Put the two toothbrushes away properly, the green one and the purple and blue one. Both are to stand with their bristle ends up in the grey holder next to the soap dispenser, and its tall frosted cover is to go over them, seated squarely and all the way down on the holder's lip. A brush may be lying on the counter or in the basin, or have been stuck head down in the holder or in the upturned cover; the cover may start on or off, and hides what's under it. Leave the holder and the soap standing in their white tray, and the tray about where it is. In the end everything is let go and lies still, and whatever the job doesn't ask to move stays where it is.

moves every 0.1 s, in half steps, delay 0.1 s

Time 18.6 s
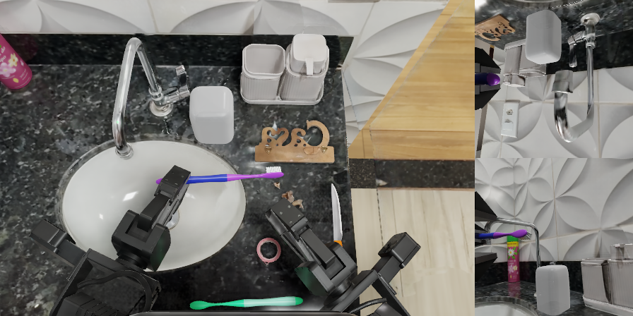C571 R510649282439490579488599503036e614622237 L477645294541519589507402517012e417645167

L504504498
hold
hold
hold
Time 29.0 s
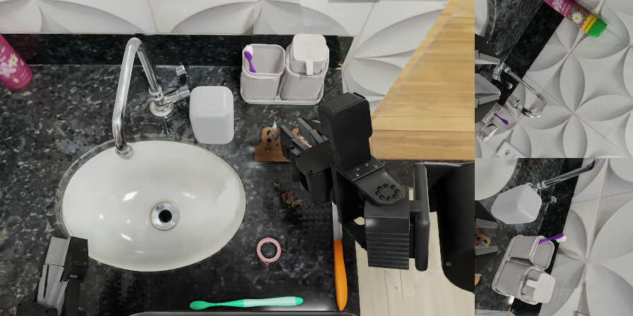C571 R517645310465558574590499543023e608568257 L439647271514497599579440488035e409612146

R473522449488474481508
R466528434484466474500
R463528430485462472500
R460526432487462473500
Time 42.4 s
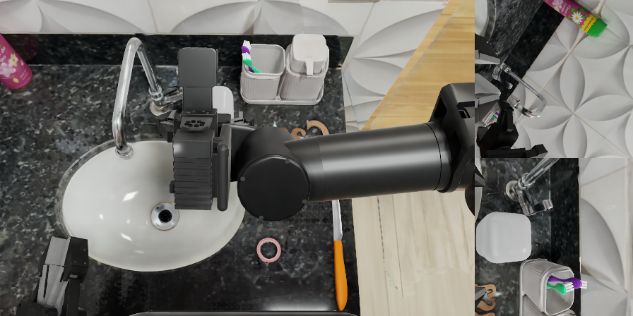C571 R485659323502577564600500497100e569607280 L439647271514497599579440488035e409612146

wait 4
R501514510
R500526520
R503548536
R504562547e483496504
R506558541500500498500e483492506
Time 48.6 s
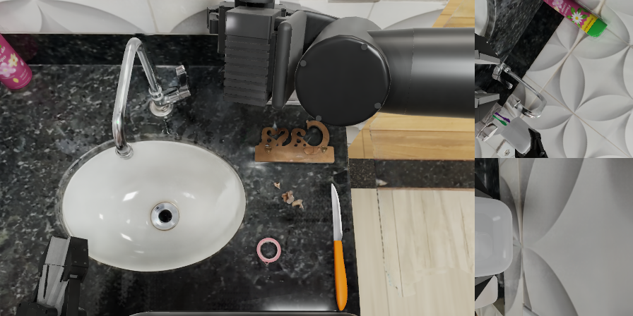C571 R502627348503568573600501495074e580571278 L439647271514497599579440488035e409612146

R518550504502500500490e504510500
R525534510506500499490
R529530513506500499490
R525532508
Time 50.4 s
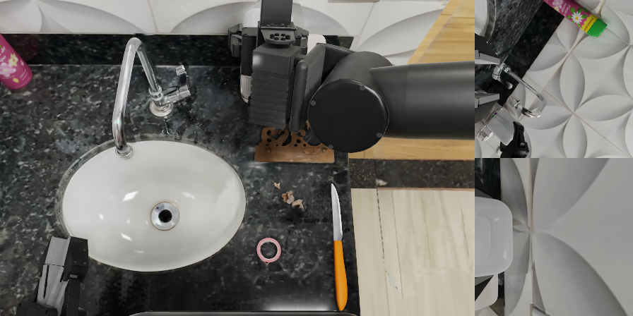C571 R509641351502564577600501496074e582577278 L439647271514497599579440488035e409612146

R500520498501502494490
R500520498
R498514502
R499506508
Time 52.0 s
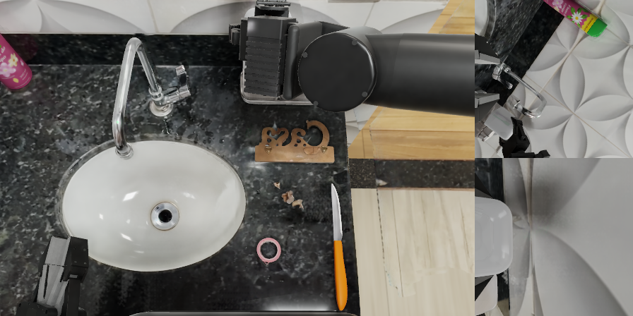C571 R509647355505575566600499494074e578577279 L439647271514497599579440488035e409612146

R502504498
R502504498
R500504498
R500504498
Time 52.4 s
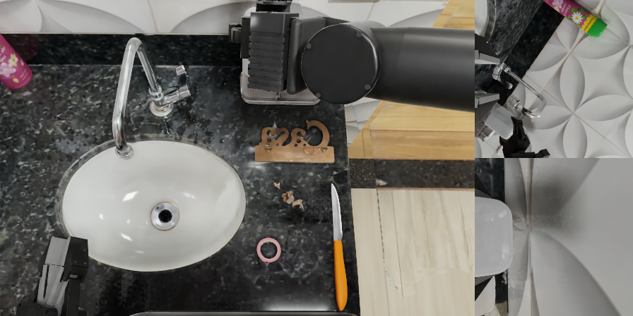C571 R509647355503576565600499496074e578576279 L439647271514497599579440488035e409612146

R502504498
R500504498
R500504498
R500504498
R500504498
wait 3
R500502498500500498521
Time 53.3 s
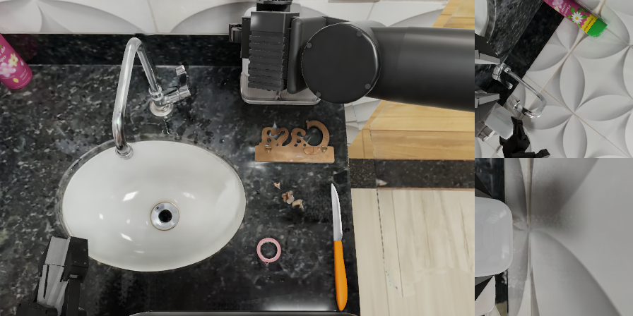C571 R509647355503576565600500496074e578576279 L439647271514497599579440488035e409612146

R500502498500500498521
R500500500500500500518
R498492504502500502505
R498492504
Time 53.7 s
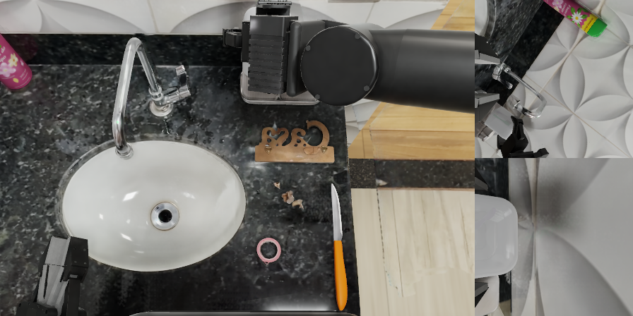C571 R509648354504577564600498496094e578577279 L439647271514497599579440488035e409612146

R500494504
R500494502
R501486494
R501480486
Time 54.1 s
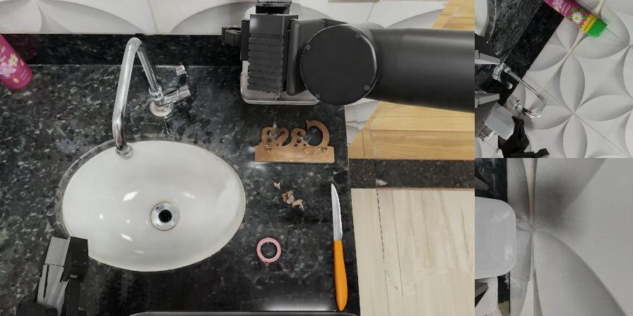C571 R509647354503577564600499496094e579576279 L439647271514497599579440488035e409612146

R499466472
R498454460
R497444443
R501442430
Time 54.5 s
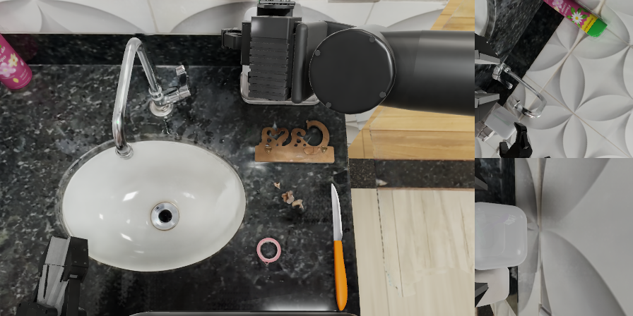C571 R509640347504577564600499495094e582573277 L439647271514497599579440488035e409612146

R504440414
R507438404
R506450422
R503464446e512462479
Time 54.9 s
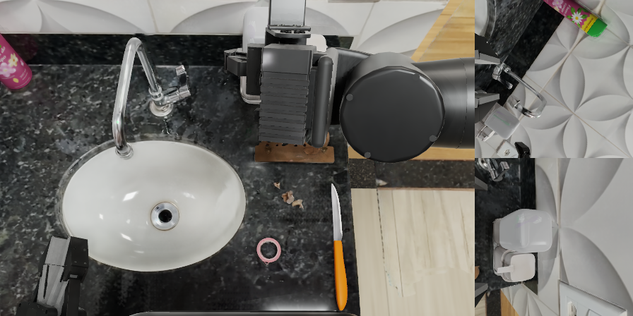C571 R510629330504577564600499495094e589568272 L439647271514497599579440488035e409612146

R503482474e501470488
R503490494
hold
hold
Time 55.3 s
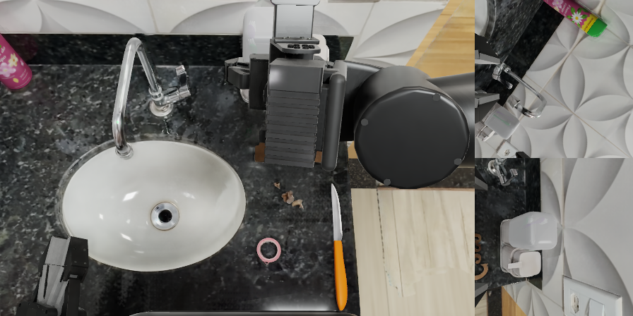C571 R511625325503576565600499496094e591563270 L439647271514497599579440488035e409612146

hold
hold
hold
hold
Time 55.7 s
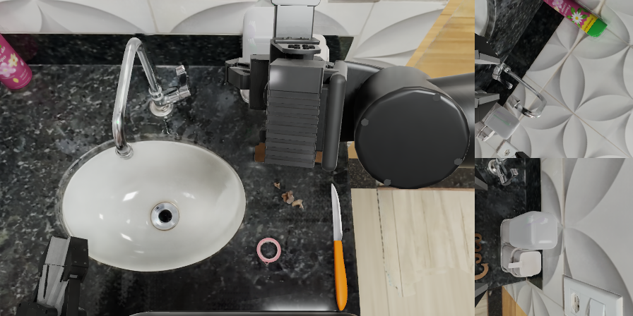C571 R511625325503576564600499496094e591563270 L439647271514497599579440488035e409612146

hold
hold
hold
hold
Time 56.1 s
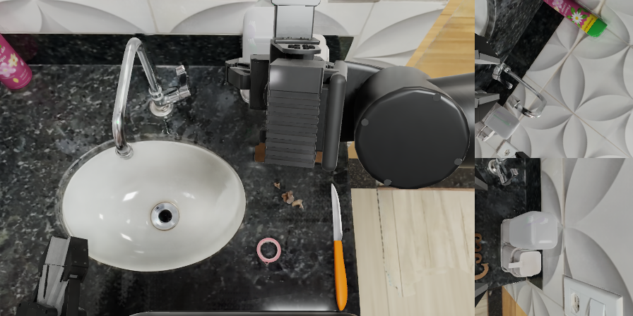C571 R511625325503576564600499496094e591563270 L439647271514497599579440488035e409612146

hold
hold
hold
hold
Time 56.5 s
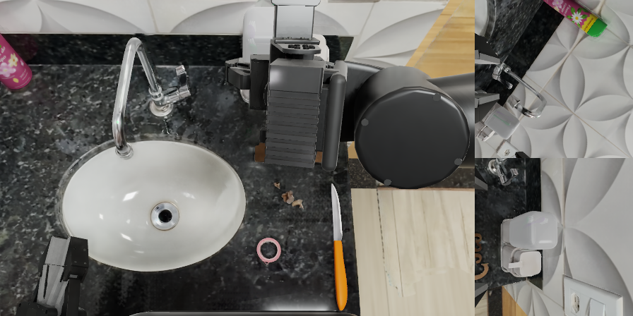C571 R511625325503576564600499496094e591563270 L439647271514497599579440488035e409612146

done
